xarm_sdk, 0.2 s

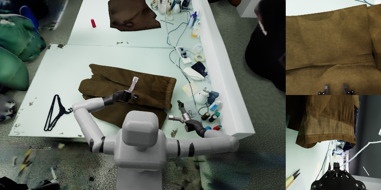R 456 -313 124, 95 28 -14, 13 5 99, 0. L 503 78 123, 54 -19 -82, -34 -94 0, 42. Camera -149 -1 1288, 49 1 -87, 5 -100 2
right.set_servo_cartesian([455.8, -312.8, 124.2, 98.1, 0.4, 106.8])
right.set_gripper_position(0)
left.set_servo_cartesian([503.5, 78.3, 122.6, -179.7, -35.0, -20.2])
left.set_gripper_position(508)

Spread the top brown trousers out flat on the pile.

right.set_servo_cartesian([455.9, -312.6, 124.4, 98.0, 0.4, 106.8])
left.set_servo_cartesian([498.9, 80.0, 114.4, -179.5, -33.9, -20.3])
left.set_gripper_position(0)
